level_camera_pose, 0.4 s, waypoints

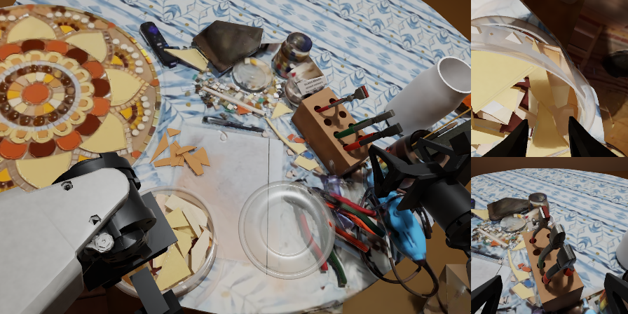R 356 447 248, -23 38 90, 97 4 23, 89. L -38 499 85, 3 100 1, -84 3 -54, 35. Camera 629, 18 89 42, 98 -20 0
R589612312477538590597504523089 L490625271503600501416503446035

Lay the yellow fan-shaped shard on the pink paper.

L490625271503600501416503446011
